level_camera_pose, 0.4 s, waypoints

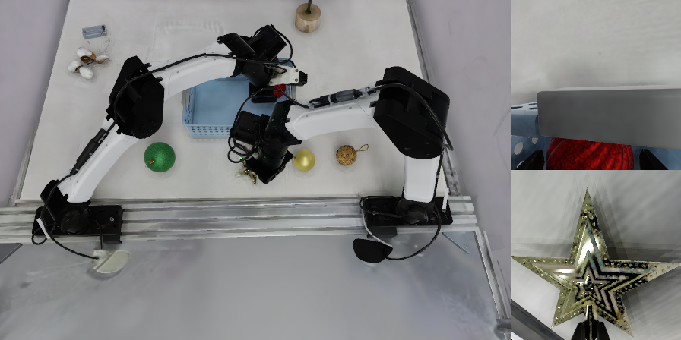R 25 852 329, -14 98 -10, 69 17 70, 8. L 51 841 592, 37 90 25, -5 29 -96, 72. Camera 876, 0 93 38, 100 0 0
R506713332486598490569517570008 L513710398537590525495529404072

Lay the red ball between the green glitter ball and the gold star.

R506714333486598489569518570000 L515711399538589527496531405071
